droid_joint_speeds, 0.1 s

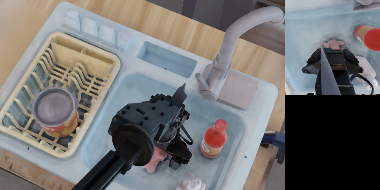R joints -7 7 23 0 60 -3, 294 -38 18, -1 0 -100, -7 -100 0, 51. Camera 97 -110 708, 36 18 -92, 45 -89 0

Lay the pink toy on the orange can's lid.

[0.01, 0.02, 0.04, -0.01, -0.05, 0.03, 0.80]
